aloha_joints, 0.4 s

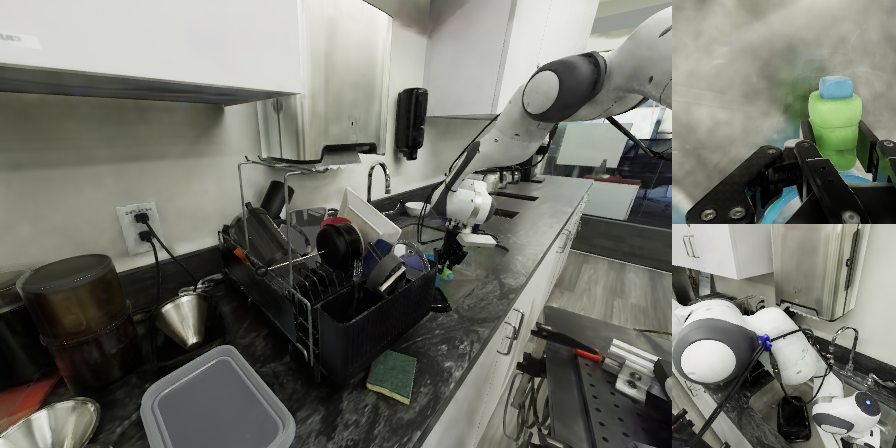R joints -41 60 -5 -93 29 148 -31, 464 -449 -102, 12 13 -98, 63 75 18, 34. Camera 305 480 402, 54 -77 -34, -82 -58 -1
[-0.714, 1.039, -0.093, -1.616, 0.507, 2.591, -0.533, 0.38]

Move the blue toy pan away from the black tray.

[-0.714, 1.042, -0.092, -1.618, 0.508, 2.595, -0.534, 0.62]
